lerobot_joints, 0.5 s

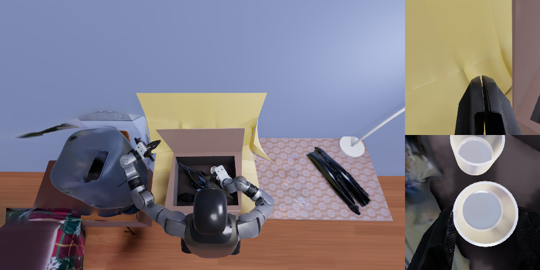R joints -44 -39 41 -17 98 60 -58, 269 -53 36, 46 22 -86, 51 -86 5, 46. L joints -52 64 2 45 -37 1 -79, 374 255 276, 65 -75 -9, -75 -62 -24, 0. Camera -86 12 1219, 47 3 -88, 2 -100 -2
{"right_j1.pos": -43.5, "right_j2.pos": -38.8, "right_j3.pos": 40.9, "right_j4.pos": -17.1, "right_j5.pos": 97.8, "right_j6.pos": 60.2, "right_j7.pos": -58.0, "right_grip.pos": 56, "left_j1.pos": -51.6, "left_j2.pos": 64.0, "left_j3.pos": 1.5, "left_j4.pos": 45.3, "left_j5.pos": -37.4, "left_j6.pos": 0.8, "left_j7.pos": -78.9, "left_grip.pos": 0}

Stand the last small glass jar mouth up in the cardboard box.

{"right_j1.pos": -43.7, "right_j2.pos": -38.7, "right_j3.pos": 40.2, "right_j4.pos": -16.0, "right_j5.pos": 96.6, "right_j6.pos": 60.0, "right_j7.pos": -56.0, "right_grip.pos": 48, "left_j1.pos": -55.6, "left_j2.pos": 65.5, "left_j3.pos": -4.1, "left_j4.pos": 48.9, "left_j5.pos": -40.9, "left_j6.pos": -1.4, "left_j7.pos": -78.2, "left_grip.pos": 1}
